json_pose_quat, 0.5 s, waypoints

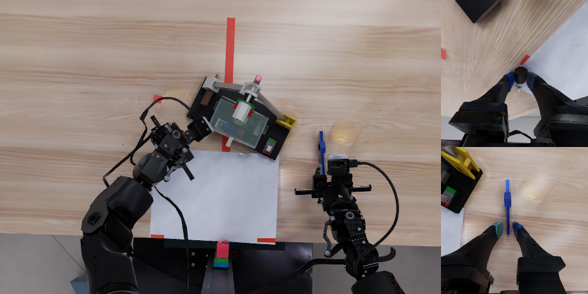R 267 -223 30, 59 7 -80, 10 -99 -1, 16. L 289 135 13, -5 7 -100, -81 -58 0, 22. Camera 222 20 1209, 7 0 -100, 4 -100 0
{"right": {"position": [0.267, -0.223, 0.030], "rotation": [0.020, -0.948, -0.047, -0.315], "gripper": 0.016}, "left": {"position": [0.289, 0.135, 0.013], "rotation": [0.021, -0.889, 0.455, 0.037], "gripper": 0.022}}

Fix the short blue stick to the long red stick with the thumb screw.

{"right": {"position": [0.277, -0.221, 0.017], "rotation": [0.020, -0.948, -0.049, -0.315]}, "left": {"gripper": 0.000}}
